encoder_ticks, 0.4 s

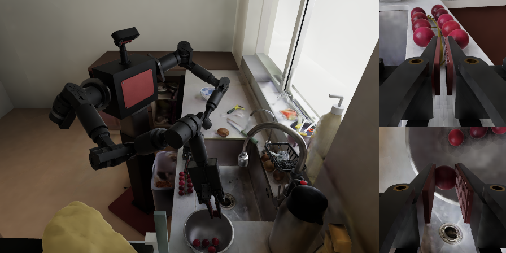R joints -30 62 105 -62 19 109 68, 726 -363 110, 30 0 -95, -86 -42 -27, 20. L joints 24 71 -2 -81 46 20 -122, 467 -173 17, 36 -89 -28, -93 -38 0, 4. Camera 929 -826 824, -46 68 -57, 83 56 0
1708,2751,3248,1342,2265,3291,2825,20,2326,2858,2024,1126,2573,2276,661,4

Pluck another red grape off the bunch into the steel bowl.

1632,2773,3279,1333,2247,3202,2858,20,2326,2858,2024,1126,2573,2276,661,0
